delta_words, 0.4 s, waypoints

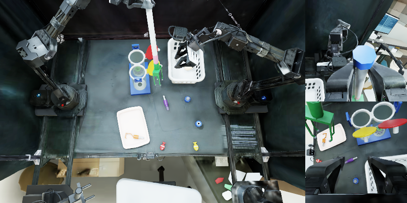R 103 712 398, -60 79 -12, 10 22 97, 45. L -6 457 459, 91 4 -40, -34 -45 -82, 12. Camera 1021, 0 96 29, 100 0 0

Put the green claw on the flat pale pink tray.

R left 24 up 46 near 27 tipnear 4 cw 8 tipleft 8 close 1 L down 1 tipaway 0 close 12
